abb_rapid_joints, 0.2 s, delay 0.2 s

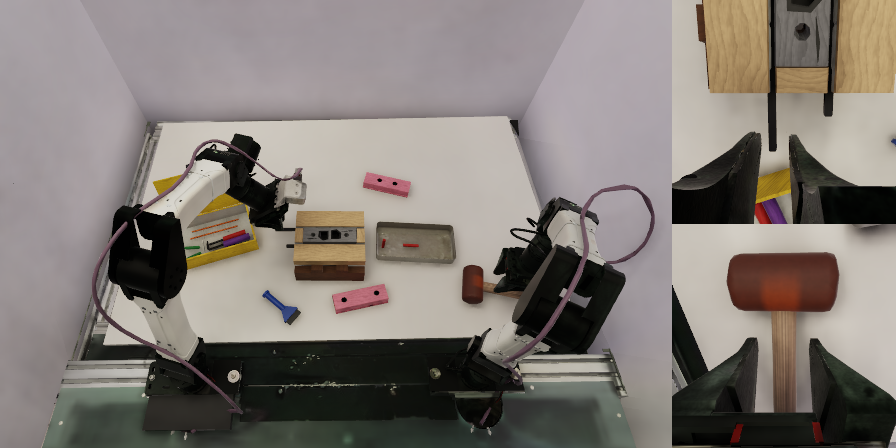R joints -30 87 56 -64 2 72, 198 -391 67, -9 2 -100, 97 -21 -9, 45. L joints -16 105 82 -55 38 71, 339 126 111, -1 -64 -77, -100 3 0, 23. Camera -177 -4 944, 52 0 -85, -1 -100 0
T_ROB_R: MoveAbsJ [-30.4,86.7,55.8,-64.0,2.1,71.6], vmax, fine, tool0;
T_ROB_R: g_MoveTo 44.8;
T_ROB_L: MoveAbsJ [-16.2,105.2,82.3,-54.9,38.4,71.2], vmax, fine, tool0;
T_ROB_L: g_MoveTo 23.2;

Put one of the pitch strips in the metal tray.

T_ROB_R: g_MoveTo 45.5;
T_ROB_L: MoveAbsJ [-16.5,105.7,82.2,-54.5,37.6,71.0], vmax, fine, tool0;
T_ROB_L: g_MoveTo 24.0;
